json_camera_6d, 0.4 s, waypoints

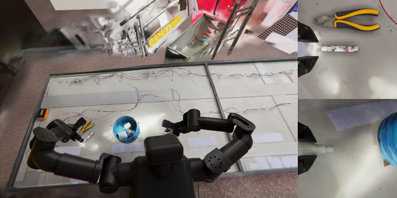R 137 274 1157, -37 38 85, 24 -85 48, 26. L -539 319 1159, -1 47 88, 78 56 -29, 28. Camera 1229, 1 -48 -88
{"right": {"position": [0.137, 0.274, 1.157], "rotation": [-0.898, -0.377, -0.225, 0.236, -0.846, 0.478], "gripper": 0.026}, "left": {"position": [-0.539, 0.319, 1.159], "rotation": [0.627, -0.684, 0.373, 0.779, 0.555, -0.291], "gripper": 0.028}}

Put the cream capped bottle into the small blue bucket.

{"right": {"position": [0.135, 0.260, 1.143], "rotation": [-0.898, -0.374, -0.231, 0.235, -0.854, 0.465], "gripper": 0.000}, "left": {"position": [-0.539, 0.319, 1.159], "rotation": [0.627, -0.683, 0.374, 0.779, 0.556, -0.291], "gripper": 0.028}}
